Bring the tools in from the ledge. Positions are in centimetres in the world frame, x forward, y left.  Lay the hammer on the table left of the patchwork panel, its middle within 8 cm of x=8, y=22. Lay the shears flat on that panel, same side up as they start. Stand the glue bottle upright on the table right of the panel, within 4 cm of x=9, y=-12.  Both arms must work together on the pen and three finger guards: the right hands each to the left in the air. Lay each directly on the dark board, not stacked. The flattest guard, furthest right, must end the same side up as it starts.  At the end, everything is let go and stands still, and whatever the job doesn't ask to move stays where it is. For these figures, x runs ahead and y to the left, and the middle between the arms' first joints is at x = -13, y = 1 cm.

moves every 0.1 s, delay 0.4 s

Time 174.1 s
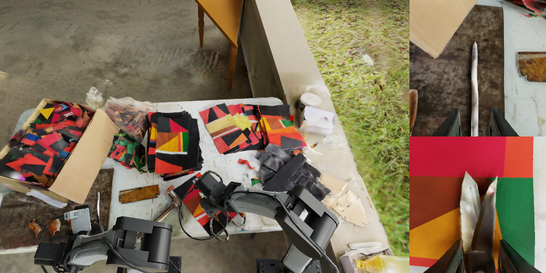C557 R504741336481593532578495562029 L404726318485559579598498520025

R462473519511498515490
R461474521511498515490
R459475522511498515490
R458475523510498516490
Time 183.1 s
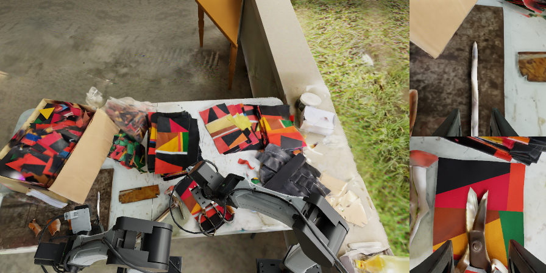C557 R495723340470587539578499562044 L404726318485559579598498520025

hold
hold
hold
hold
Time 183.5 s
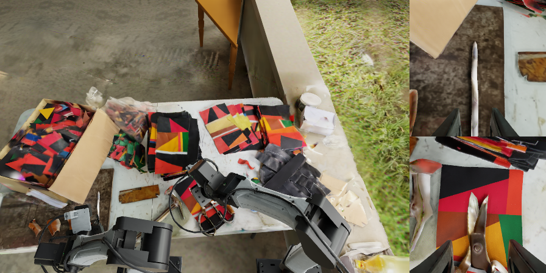C557 R495721340469586540578499562044 L404726318485559579598498520025

hold
hold
hold
hold
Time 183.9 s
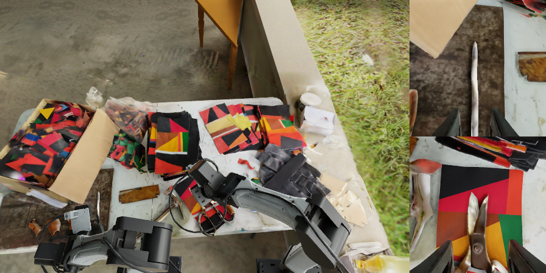C557 R495721340469586540578499562044 L404726318485559579598498520025

hold
hold
hold
hold
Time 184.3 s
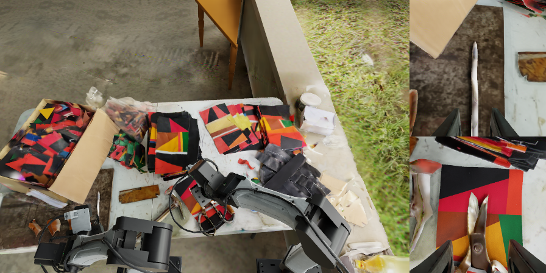C557 R495721340469586540578499562044 L404726318485559579598498520025

done
